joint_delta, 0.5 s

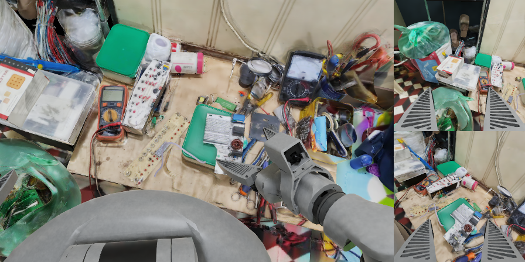R joints -83 -31 11 -139 7 -59 27, 423 -233 242, 61 29 -74, 50 -86 8, 119. L joints 107 -2 -10 -159 -5 49 -6, 361 274 318, 81 1 -59, 2 -100 1, 119. Camera 249 -76 835, 34 -9 -94, -6 -100 7

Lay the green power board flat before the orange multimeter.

R584414446586503527564500
